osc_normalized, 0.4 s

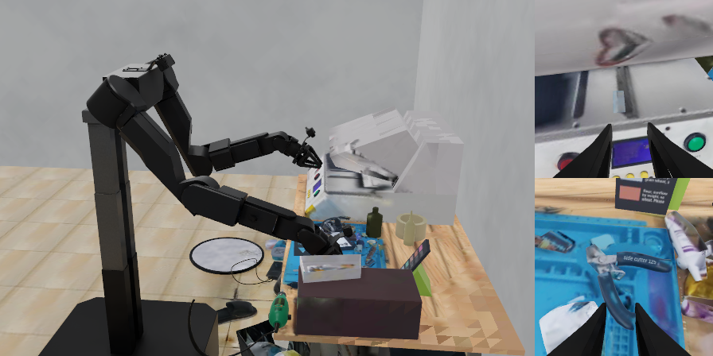R 680 -272 25, 69 4 -72, 6 -100 0, 27. L 586 268 164, 87 -8 -49, -9 -100 1, 33. Camera 625 -1760 846, -11 93 -34, 99 11 0

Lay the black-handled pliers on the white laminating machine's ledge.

[-0.206, 0.222, 0.319, -0.012, -0.030, 0.025, 1.00, -0.132, -0.487, 0.001, 0.003, -0.009, -0.433, 0.33]
